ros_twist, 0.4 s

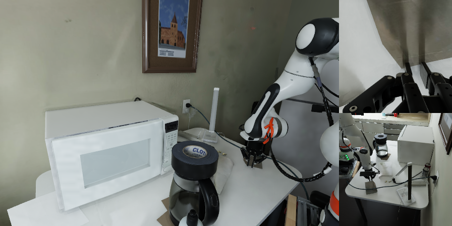R 304 -384 13, 2 -3 -100, -100 3 -2, 20. Camera 191 545 551, 58 -76 -30, -79 -61 4

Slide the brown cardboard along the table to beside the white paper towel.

twist: {linear: {x: 0.011, y: -0.040, z: 0.069}, angular: {x: -0.01, y: -0.01, z: 0.00}}
gripper: {position: 0.020}
